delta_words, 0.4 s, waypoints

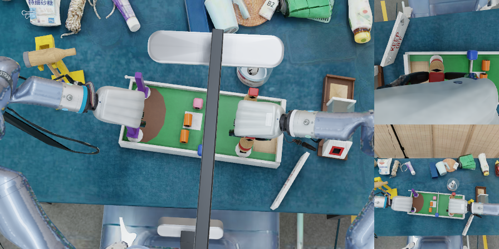R 149 1072 286, -3 99 -17, -99 0 15, 24, tips -6 96 114, -22 114 143, -25 79 89, -39 79 74, -58 82 68. L -142 1058 321, -2 100 -9, 99 1 -15, 15, tips 2 99 116, 24 112 142, 24 77 86, 39 75 74, 56 75 66. Camera 1244, 0 96 28, 100 0 0

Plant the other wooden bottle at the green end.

R down 2 tipaway 0 close 24t500500500i500500500 L right 1 down 2 away 1 ccw 1 close 15t500500500i500500500
